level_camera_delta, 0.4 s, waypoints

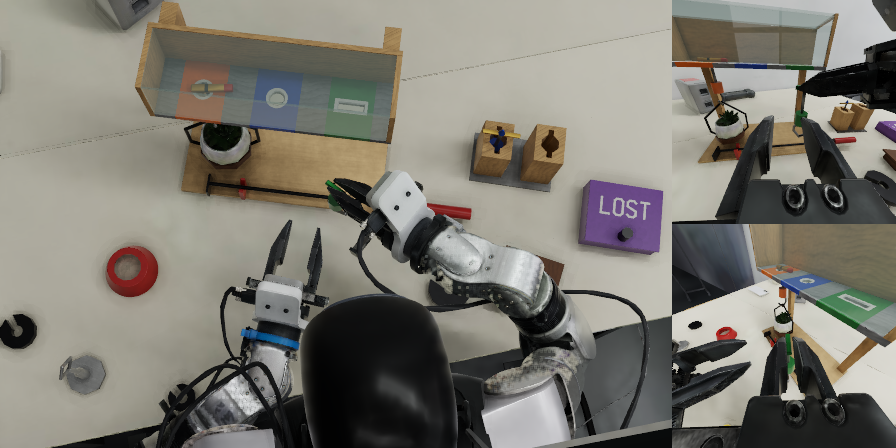R 4 908 293, -76 28 59, 61 0 79, 6. L -37 931 248, 22 -2 97, 97 1 -22, 28. Camera 1085, 0 96 27, 100 0 0

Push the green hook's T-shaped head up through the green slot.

R484499497500493501494 L502502497498501498501
